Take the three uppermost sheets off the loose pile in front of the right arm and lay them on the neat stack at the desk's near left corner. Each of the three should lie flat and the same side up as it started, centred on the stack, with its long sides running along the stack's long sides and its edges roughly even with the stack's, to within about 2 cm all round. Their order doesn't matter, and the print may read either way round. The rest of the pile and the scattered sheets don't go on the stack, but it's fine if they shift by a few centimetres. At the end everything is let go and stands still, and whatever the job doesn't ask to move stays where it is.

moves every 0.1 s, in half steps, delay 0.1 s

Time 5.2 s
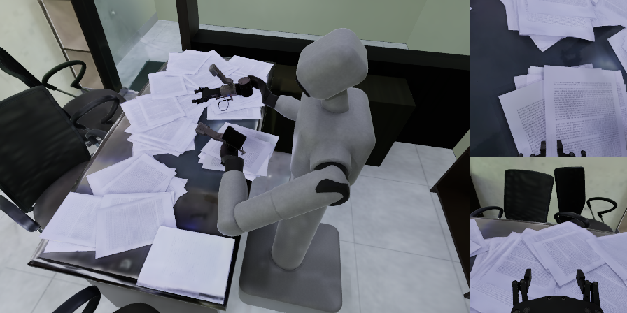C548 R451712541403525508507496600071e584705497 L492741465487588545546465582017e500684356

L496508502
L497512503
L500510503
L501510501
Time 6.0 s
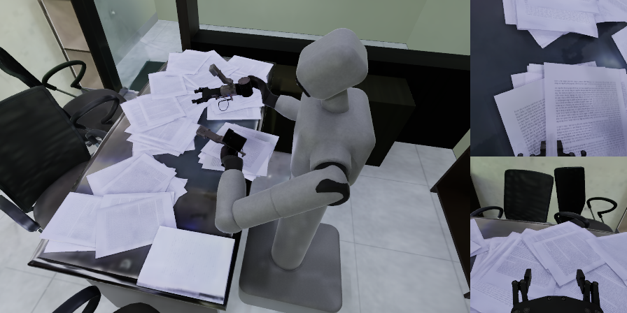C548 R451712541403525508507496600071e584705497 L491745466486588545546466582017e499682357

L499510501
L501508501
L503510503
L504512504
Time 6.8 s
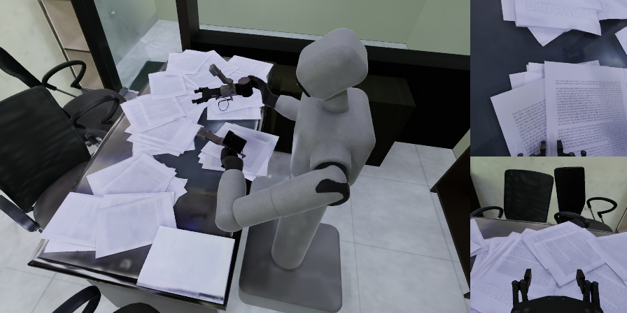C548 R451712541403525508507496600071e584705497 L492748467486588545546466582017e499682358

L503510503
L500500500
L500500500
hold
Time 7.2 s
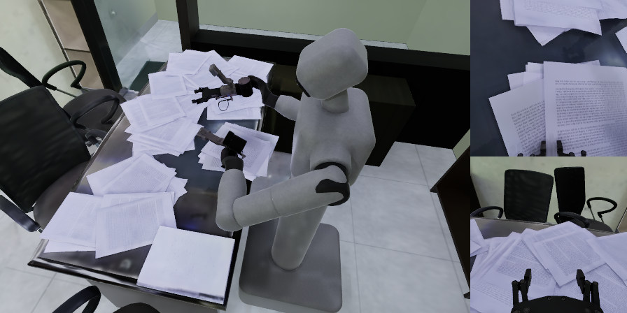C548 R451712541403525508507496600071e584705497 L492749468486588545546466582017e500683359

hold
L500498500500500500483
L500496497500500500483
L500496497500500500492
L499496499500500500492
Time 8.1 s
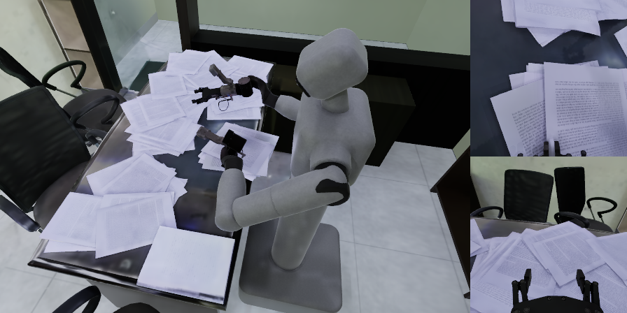C548 R451712541403525508507496600071e584705497 L491746466486589544546466582008e499682358

L488478486
L494492495
hold
hold
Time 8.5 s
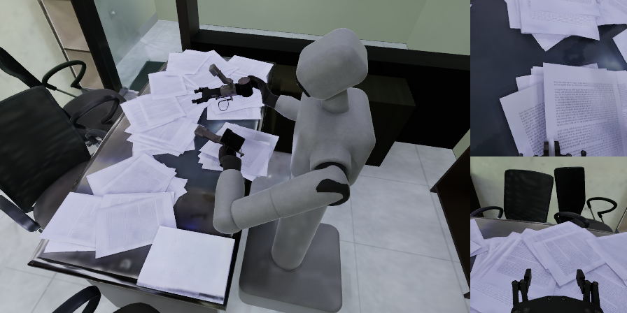C548 R451712541403525508507496600071e584705497 L490743465486588545546466582008e498680355

L495484482
L492468465
L483464448501498501492
L483466440501496501492
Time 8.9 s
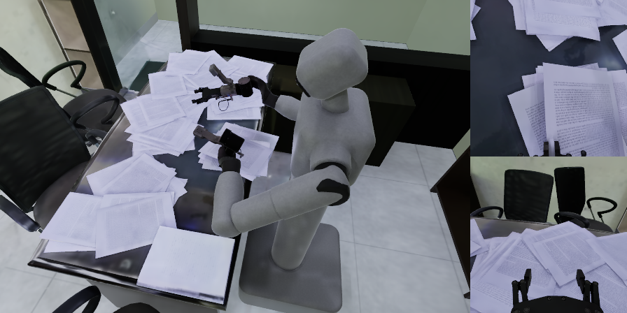C548 R451712541403525508507496600071e584705497 L489739459486588545546466582008e497679349

L481474433500494500492
L480476434501492501492
L478482433501492501492
L480486431500494500492
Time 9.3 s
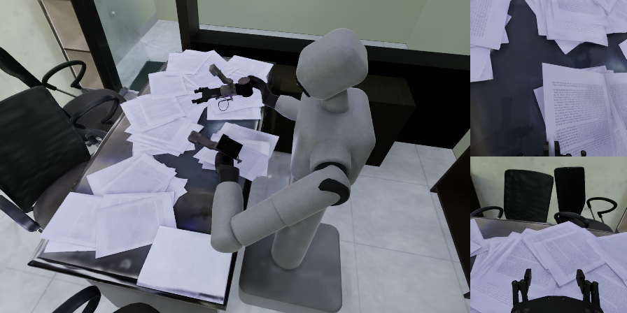C548 R451712541403525508507496600071e584705497 L485735447484588545543466584008e498676338

L480490431500494500492
L480490431500492500492
L482492431500492500492
L482492431500494500492
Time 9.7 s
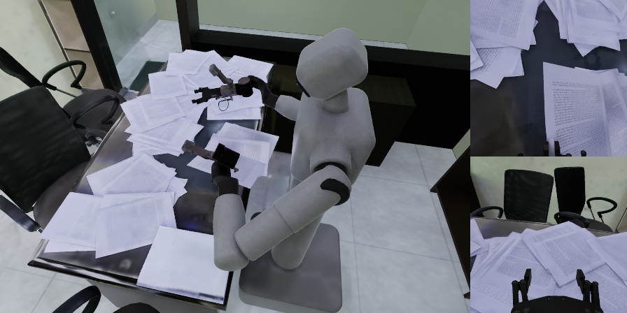C548 R451712541403525508507496600071e584705497 L481733432482588544538466586008e501673324

L481494430500494500492
L478496430500492500492e535490440
L480498428500492500492e538492442
L481498430500492500492
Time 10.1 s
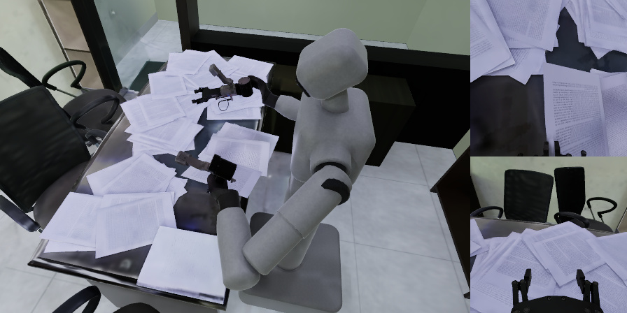C548 R451712541403525508507496600071e584705497 L478732420480588543535466587008e506670314

L481498430500492500492
L481498430500494500492
L480500428500494500492
L478500427499492501492
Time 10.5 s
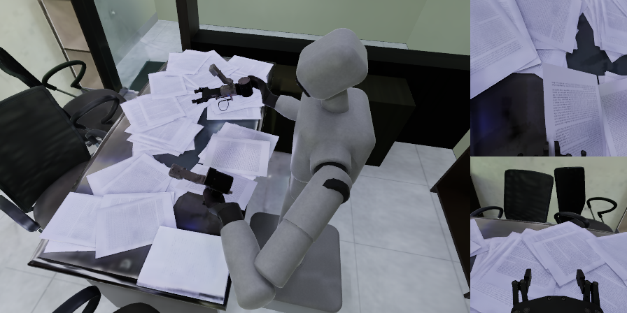C548 R451712541403525508507496600071e584705497 L473731404478588542531465588008e514665302

L480500428499492501492
L481500430500492500492e544482462
L480502428500492500492e544482465
L480504428500492500492
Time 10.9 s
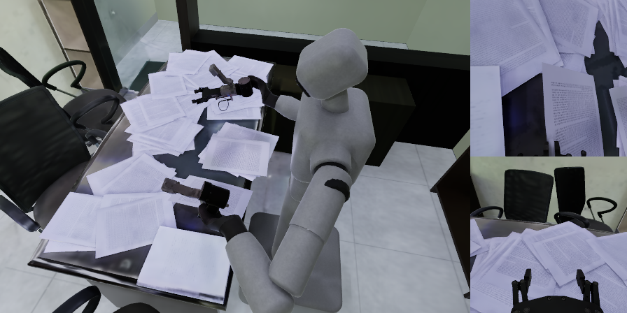C548 R451712541403525508507496600071e584705497 L470731391476588542526465590008e522660295

L478504424497492500492
L478502424497492500492
L477502426499492501492
L478502424500492500492
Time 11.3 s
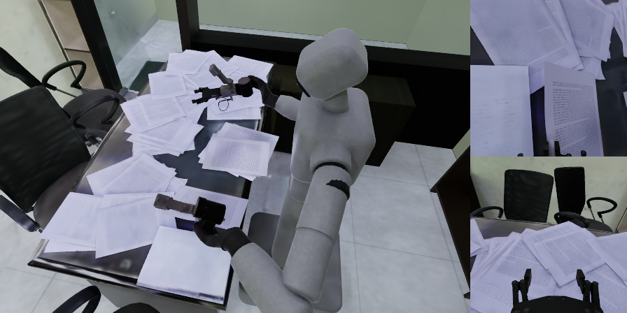C548 R451712541403525508507496600071e584705497 L466732377474588540522465591008e529654289

L479504426500492500492
L478504424499492501492
L481504424
L481504424
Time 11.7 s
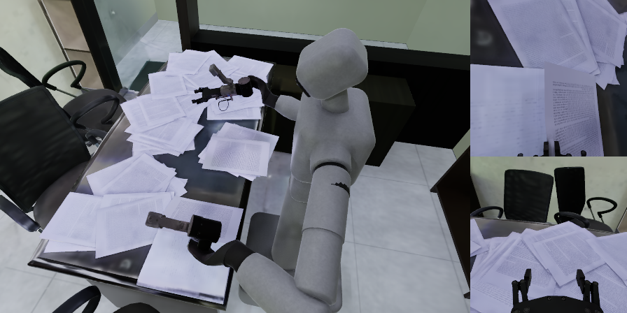C548 R451712541403525508507496600071e584705497 L462732365473588540519464591008e534649286

L481504424
L481504424
L481508424490498502492
L484510424484498502492
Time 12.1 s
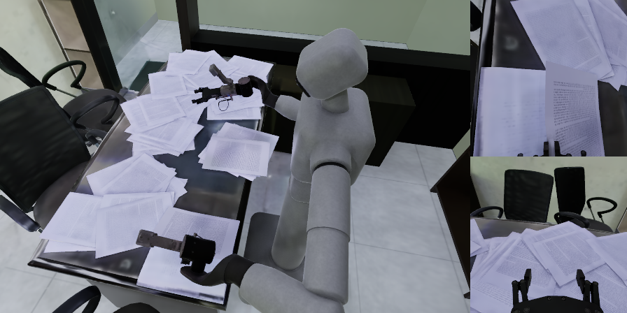C548 R451712541403525508507496600071e584705497 L459733350472588538519466592008e538645285

L485512428480500503492
L484514427477498503492
L487522438477498503492
L489526448480500503492
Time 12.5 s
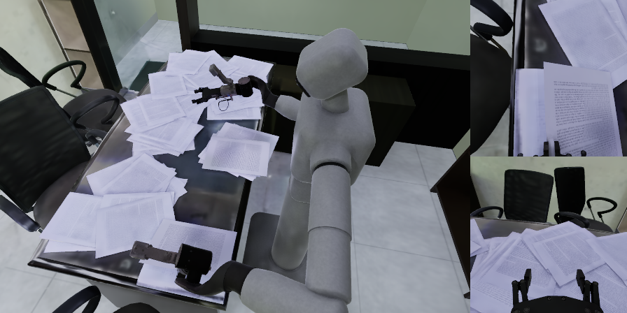C548 R451712541403525508507496600071e584705497 L455736334469592523519482597008e539644284

L495524465487500502492
L498526476490500502492
L498528482493500502492
L500526489494500500492
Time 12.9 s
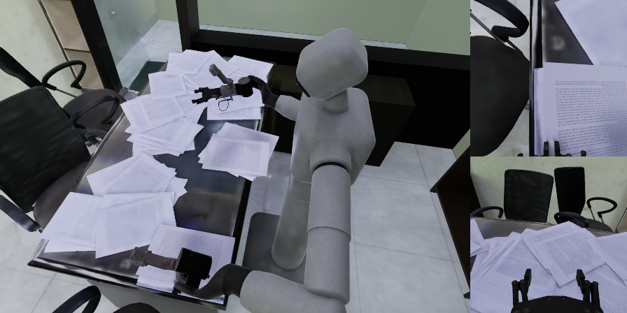C548 R451712541403525508507496600071e584705497 L454740329468593517519489598008e539645284

L498522490
L500514494
L500514494
L501516496497500500492
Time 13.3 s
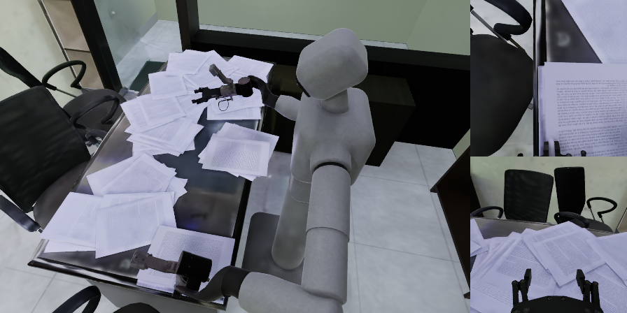C548 R451712541403525508507496600071e584705497 L453744327468593515519491598008e538647285

L501518496
L501518499
L500512497
L500506500
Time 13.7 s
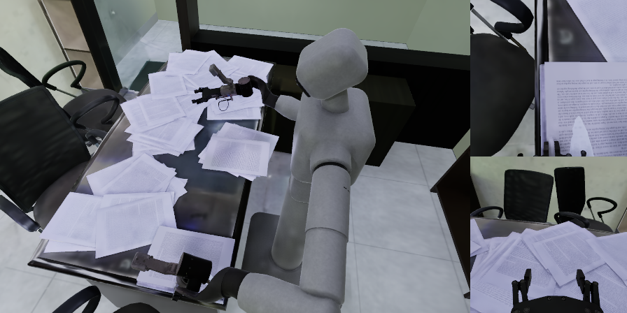C548 R451712541403525508507496600071e584705497 L454747327468594514519492598008e537647285

hold
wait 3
L501500499500500500514
L501500499500500500509
L502476507500500500507
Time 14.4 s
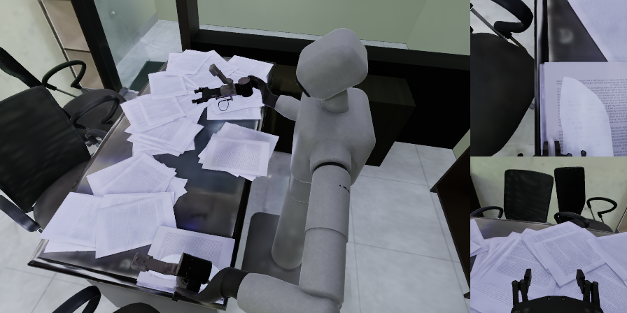C548 R451712541403525508507496600071e584705497 L453747327468594514519492598017e537647285

L505452515
L504446540
L507454556504500501500
L515472572507500501500
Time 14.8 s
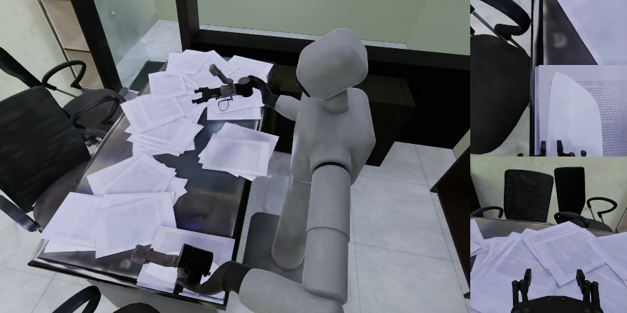C548 R451712541403525508507496600071e584705497 L455739333468594514518491598017e538646285

L516482573
L523490577506502500500
L523492577507502498500
L523494574507502498500
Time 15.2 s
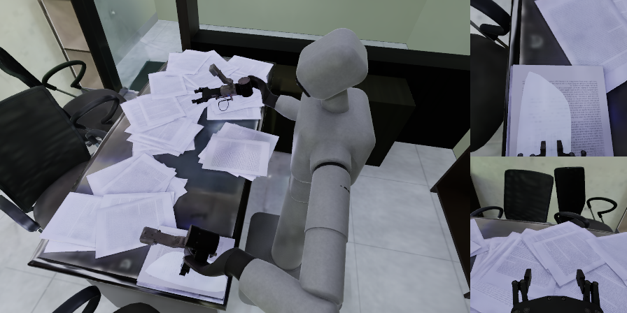C548 R451712541403525508507496600071e584705497 L460737347469593517517488598017e536648286

L525494576507502501500
L528496576506500500500
L532500574506500497500
L532500574507502498500
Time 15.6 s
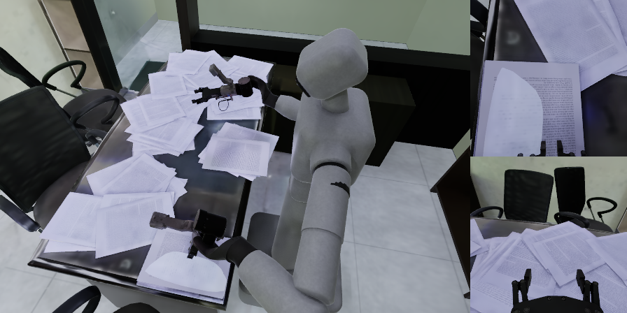C548 R451712541403525508507496600071e584705497 L464736361469593520517485597017e532652288

L533500573506502500500
L535500574506502500500
L535500574507502498500
L533502573506500497500
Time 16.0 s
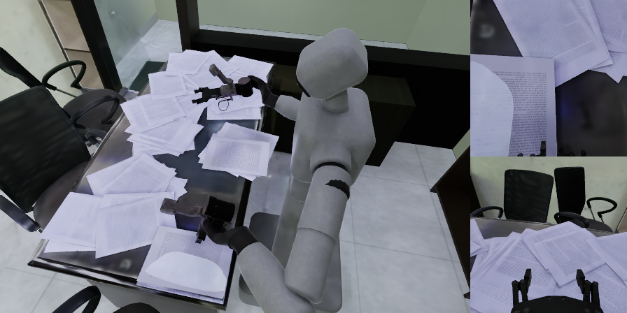C548 R451712541403525508507496600071e584705497 L470736374468592523517481597017e527658291

L533502573506500497500e480548527
L536500575507502498500e481550529
L535500574507500498500
L533500573507500498500
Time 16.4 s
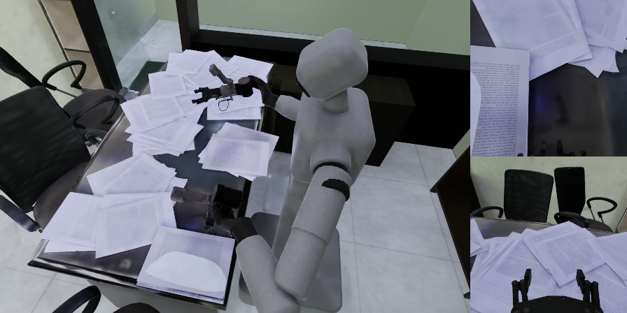C548 R451712541403525508507496600071e584705497 L475737386469592525516479596017e523665296

L532500574507502498500
L533502573507502498500
L533502573506502500500
L535502571506502500500
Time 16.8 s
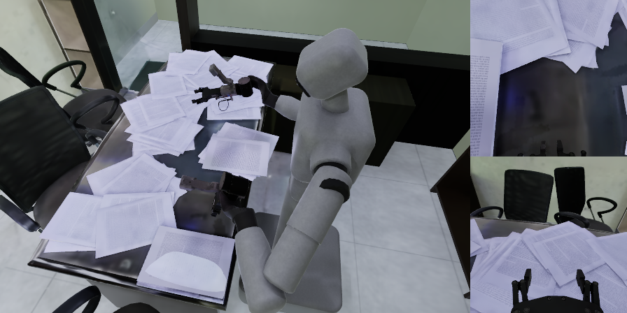C548 R451712541403525508507496600071e584705497 L482737401469591529515475596017e518674305

L535502574507500498500
L532504571506500497500e468524552
L530504573506500497500e465518555
L525502570
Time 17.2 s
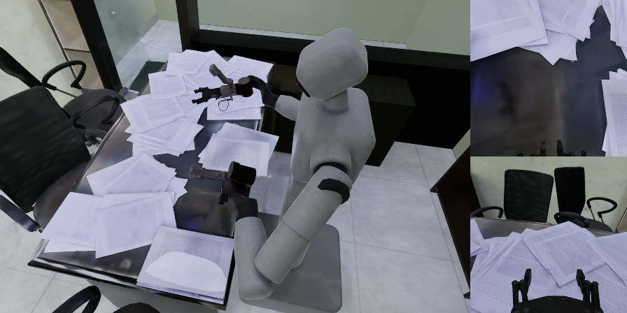C548 R451712541403525508507496600071e584705497 L488738415470590532514471595017e513681315

L526504571506502500500
L526506571507502498500
L527508570e475512562
L527508570504500498500e471506566
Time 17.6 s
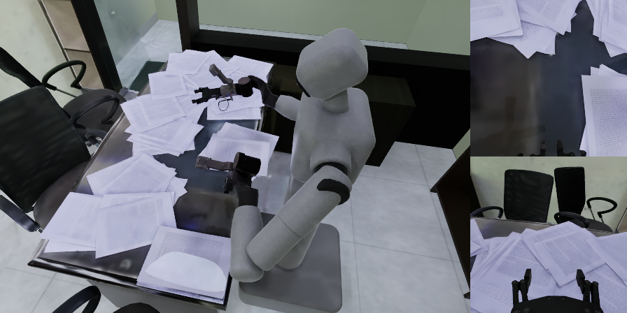C548 R451712541403525508507496600071e584705497 L493740429471589535514468594017e509685326

L522506567
L513504542
L511504535
L508506535e478488537
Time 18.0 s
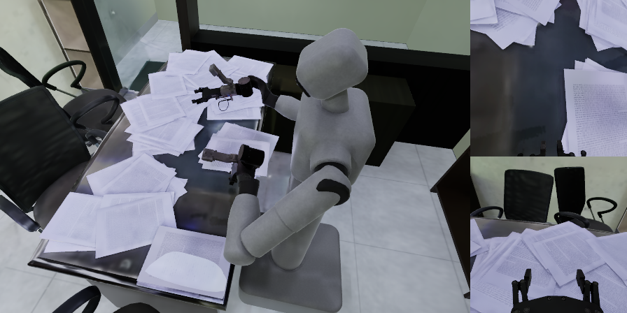C548 R451712541403525508507496600071e584705497 L496741439471589536514466593017e505686337

L511504538e473480540
L502502530
L502502518
L503502514
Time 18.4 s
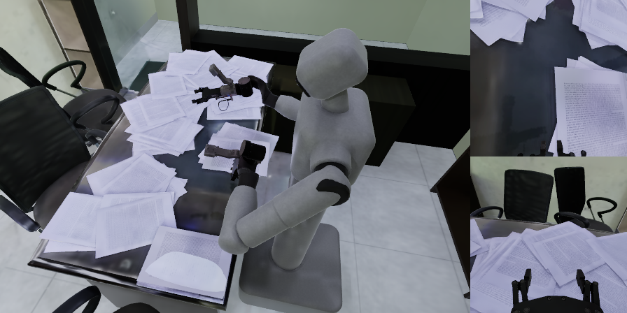C548 R451712541403525508507496600071e584705497 L498742445471589536514466593017e502684343

L502502516e478474518
L502502516e472468521
L498500514
L500502514
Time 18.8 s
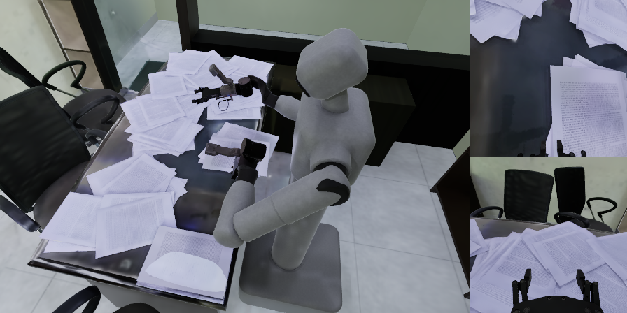C548 R451712541403525508507496600071e584705497 L498742448471589536514466593017e499682346

L502504516
L502502510e481474515
L502500504e480472509
L494496500
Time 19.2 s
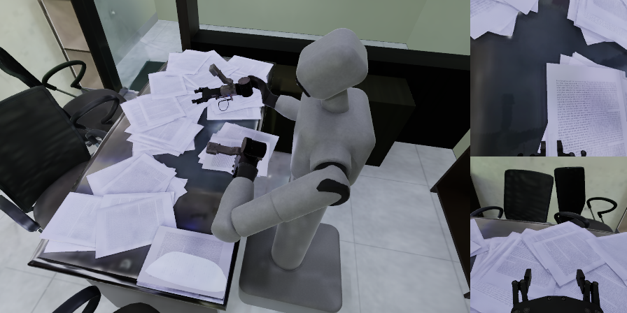C548 R451712541403525508507496600071e584705497 L499743450472589536514466593017e498680349

hold
hold
hold
L503506506
L505514510503500500500
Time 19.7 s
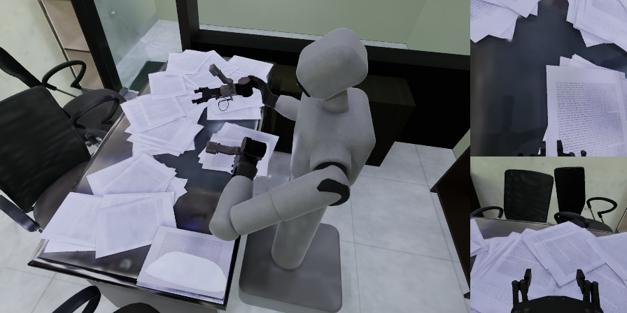C548 R451712541403525508507496600071e584705497 L499743450471588537514466593017e497679349

L503520508
L502522507e496494510
L502518507e493490513
L497514506
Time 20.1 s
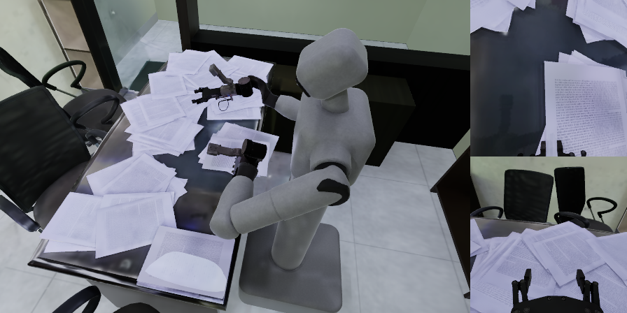C548 R451712541403525508507496600071e584705497 L500747452471588538514465593017e497679351

L499512504
L500512503
L500508500500500500482
L500504500500500500482
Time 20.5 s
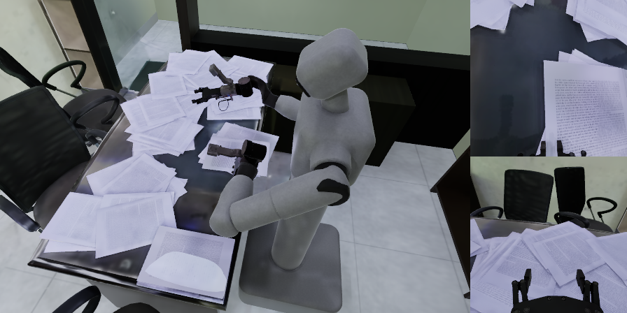C548 R451712541403525508507496600071e584705497 L500748453471588537514465593013e497679352

L499500499500500500492e492488503
L499500499500500500492e492486503
L496490496500500503492
L500482494
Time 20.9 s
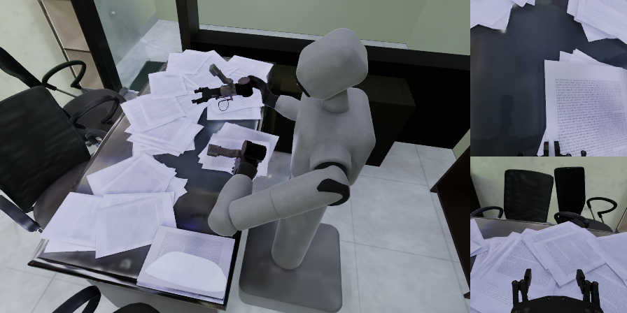C548 R451712541403525508507496600071e584705497 L500748452471588537514465593008e496677352

L497470483
L492462476
L492474482
L496490493
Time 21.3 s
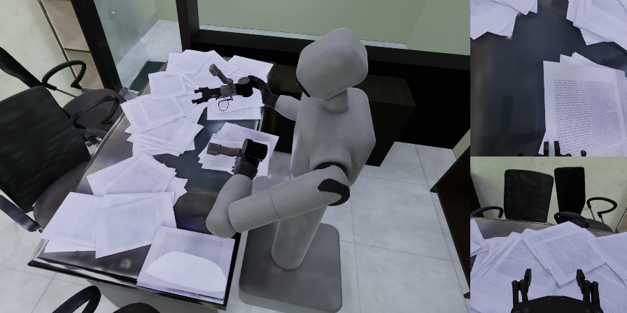C548 R451712541403525508507496600071e584705497 L499743449471588538514465593008e495675350

hold
hold
hold
hold
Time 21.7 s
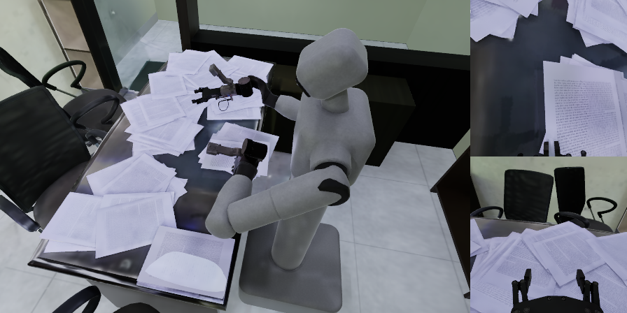C548 R451712541403525508507496600071e584705497 L499743449471588538514465593008e495674349

hold
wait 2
L495484482
L489468465
L480460451
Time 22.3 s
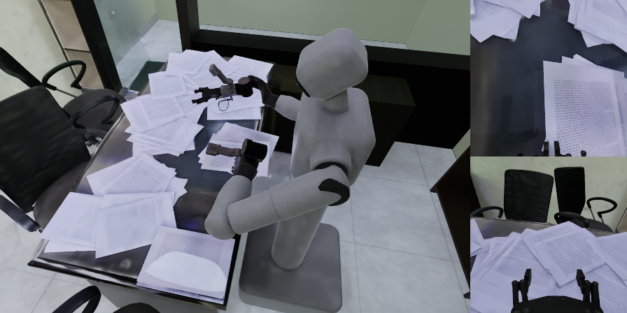C548 R451712541403525508507496600071e584705497 L499741446471588537514465593008e494673346

L477462443
L473470436
L471476437500500500492
L470480436
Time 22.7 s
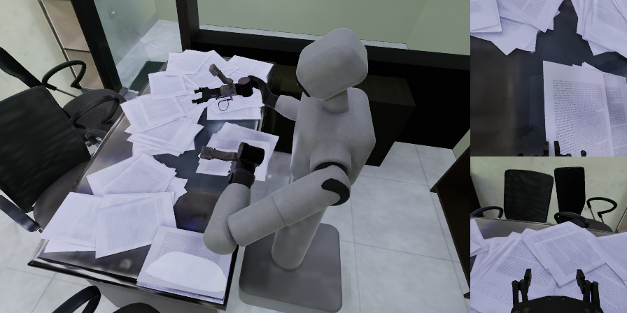C548 R451712541403525508507496600071e584705497 L494734433471588537514465593008e495667331

L468482434
L468486432500500500492
L468488432e540486422
L467490433e545490427
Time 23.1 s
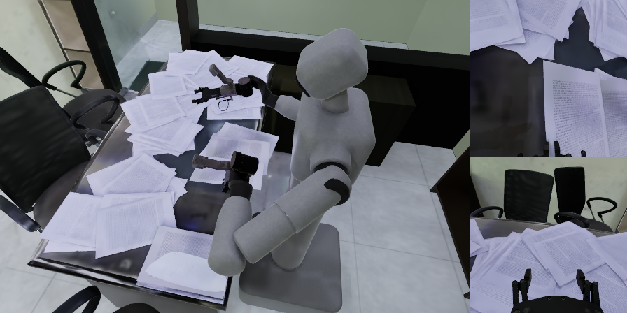C548 R451712541403525508507496600071e584705497 L489732421472588538515465593008e500662318

L468494434
L468496432500500500492
L467496430
L464496430
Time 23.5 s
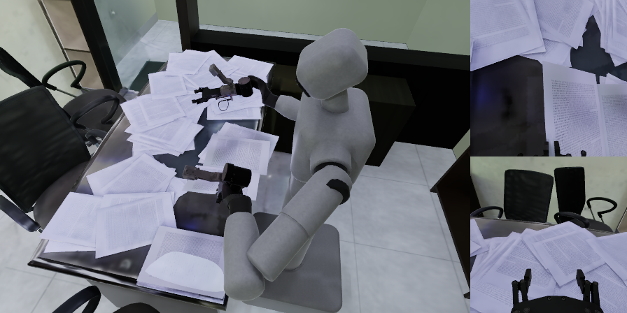C548 R451712541403525508507496600071e584705497 L482731406473588538516465592008e510658304

L466496432e552486450
L466498432499500501492e554488455
L465502429
L464502427
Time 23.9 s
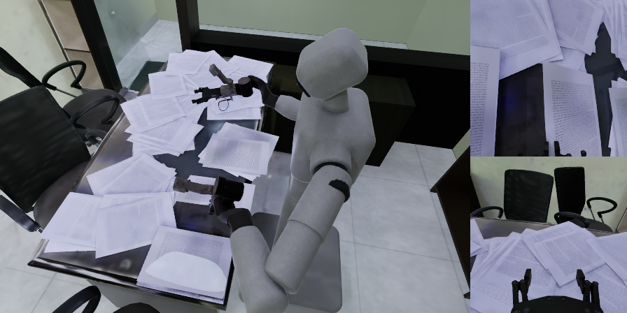C548 R451712541403525508507496600071e584705497 L477730393473588538517465592008e519654295

L464502427
L464500427
L464500427499500501492
L464500427
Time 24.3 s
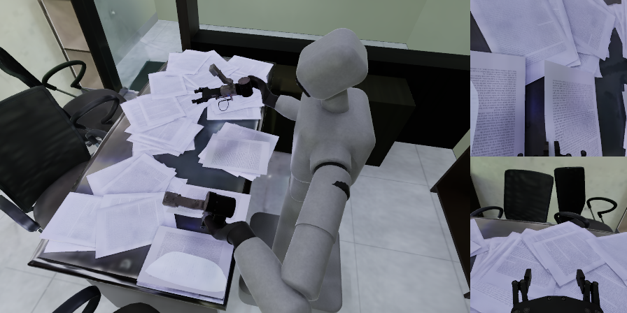C548 R451712541403525508507496600071e584705497 L472731382473588539517465592008e527650290

L465500426
L465500426
L465502426
L468502426
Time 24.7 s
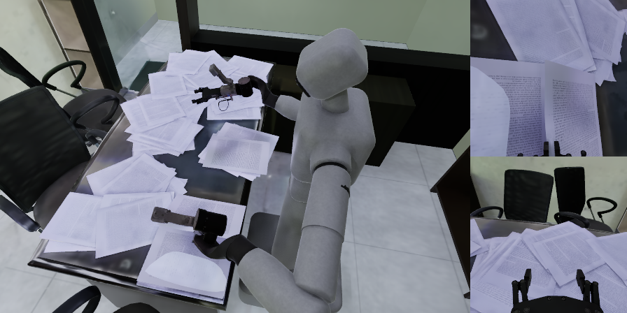C548 R451712541403525508507496600071e584705497 L465731366473588539518465592008e534646286

L471502426
L471502426
L471502426
L472504424493500502492
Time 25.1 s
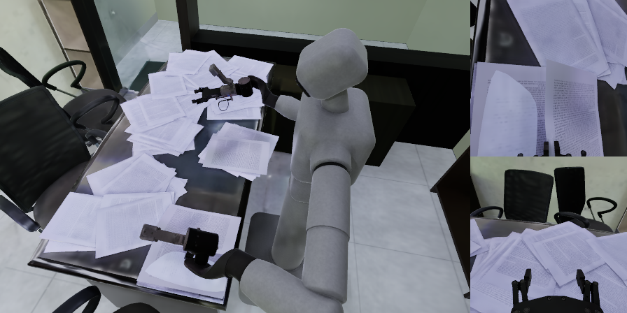C548 R451712541403525508507496600071e584705497 L460732353473588539518465592008e538644285

L475506421487500502492
L478508424482498502492
L479512426476498505492
L484520435478500506492
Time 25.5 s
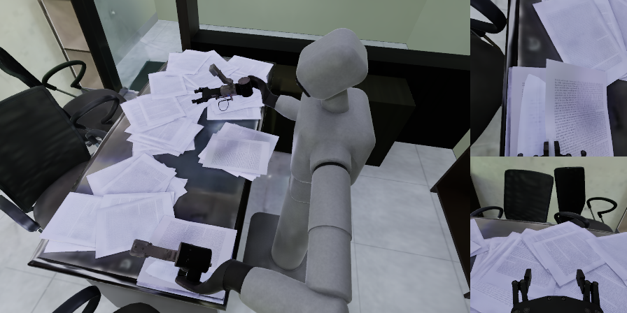C548 R451712541403525508507496600071e584705497 L456734337471592527518477596008e539643284

L489524445480500503492
L493524458484500502492
L495526473490500502492
L498528482493500502492
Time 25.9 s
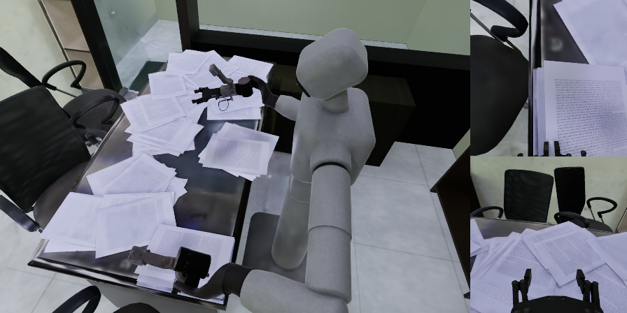C548 R451712541403525508507496600071e584705497 L454737329469593518519488597008e539643284

L500528486493500499492
L500522489
L497516492
L498514493497500500492
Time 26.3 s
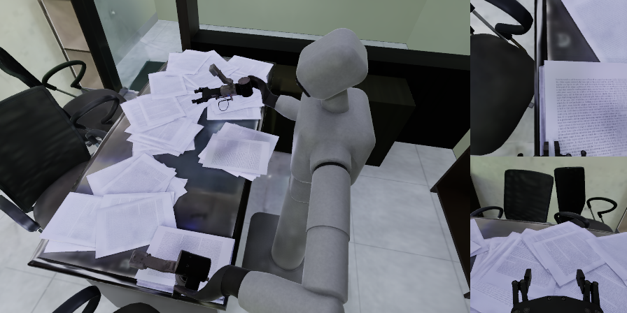C548 R451712541403525508507496600071e584705497 L454742326469594515519491598008e537644285

L500516497
L500518497
L501518496
L500512497
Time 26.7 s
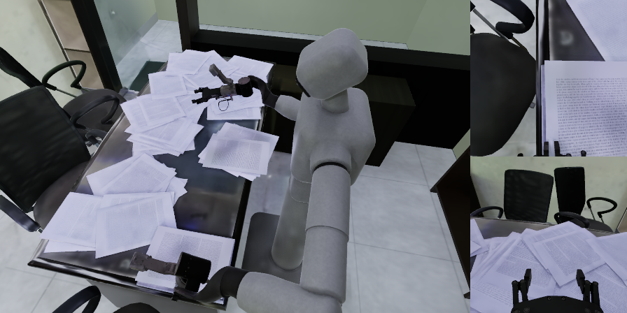C548 R451712541403525508507496600071e584705497 L454745326468594514519492598008e537645285

L500508497
hold
hold
hold
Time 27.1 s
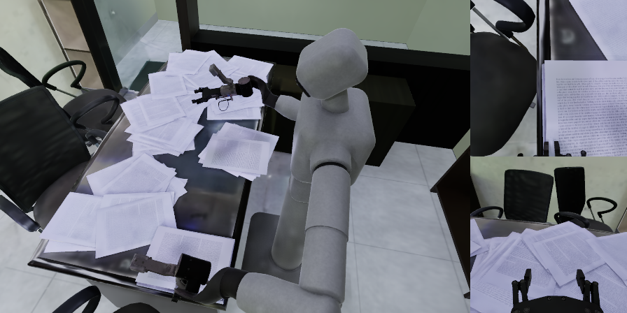C548 R451712541403525508507496600071e584705497 L454746326469594514519492598008e536645285

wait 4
L500498500499500501514
L500498500499500501510
L503474508500500500507
L505452515
L503446538
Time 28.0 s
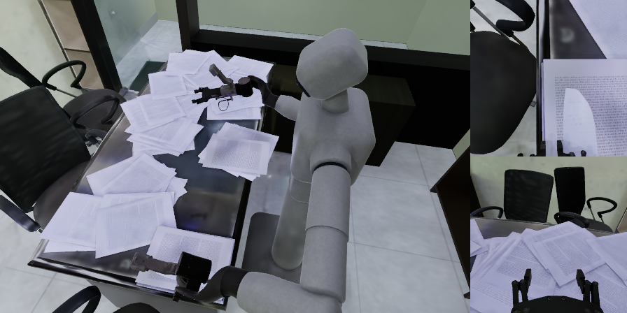C548 R451712541403525508507496600071e584705497 L455742327469594513518493598017e537645285

L506456555503500503500
L513472568506502500500
L515482569506500500500
L519490573
